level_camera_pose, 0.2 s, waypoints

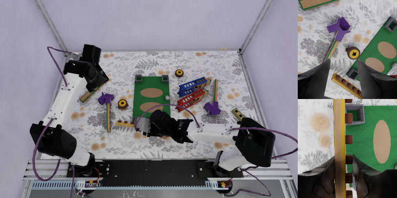R -2 873 355, -62 69 37, 13 -37 92, 27. L -240 726 508, -17 85 51, 81 -17 55, 49. Camera 944, -1 86 51, 100 1 0
R500718339438569537513463592027 L440681377483585551581483555049

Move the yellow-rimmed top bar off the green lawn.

R493711350436556553515442580000 L443684377480590538569485571050
